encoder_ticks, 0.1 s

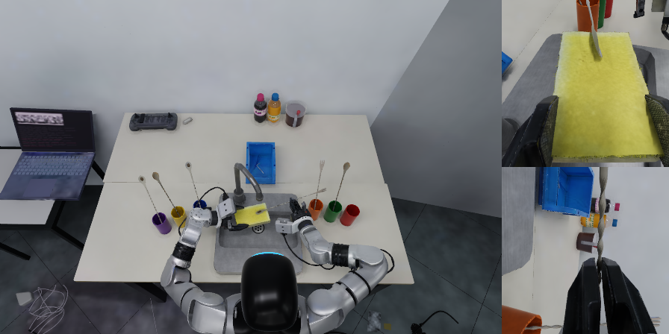R joints -76 -69 89 -35 8 52 -18, 373 -103 157, 92 29 -26, 23 13 96, 4. L joints -41 44 -15 0 -27 31 -64, 321 59 139, 22 -89 -40, -97 -24 1, 58. Camera -86 32 1086, 54 1 -84, 0 -100 -1
1187,1263,3065,1653,2140,2642,1840,4,1578,2546,1883,2044,1736,2403,1325,58

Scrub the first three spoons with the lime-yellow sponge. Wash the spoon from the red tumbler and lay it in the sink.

1186,1263,3066,1652,2142,2643,1840,0,1525,2482,1844,2056,1755,2435,1372,35
